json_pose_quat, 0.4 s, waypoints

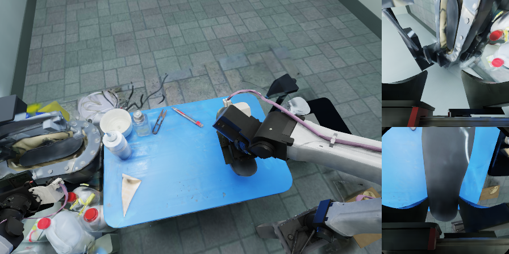R 270 -175 275, 41 -15 -90, -13 -99 11, 74. L 426 496 229, 80 2 -60, -60 0 -80, 87. Camera 115 47 860, 44 -17 -88, -36 -93 0
{"right": {"position": [0.270, -0.175, 0.275], "rotation": [0.066, 0.973, -0.052, 0.213], "gripper": 0.074}, "left": {"position": [0.426, 0.496, 0.229], "rotation": [0.322, -0.636, 0.630, -0.308], "gripper": 0.087}}

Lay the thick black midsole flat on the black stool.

{"right": {"position": [0.270, -0.338, 0.278], "rotation": [0.054, 0.971, -0.037, 0.229], "gripper": 0.033}, "left": {"position": [0.422, 0.495, 0.224], "rotation": [0.314, -0.638, 0.632, -0.307]}}
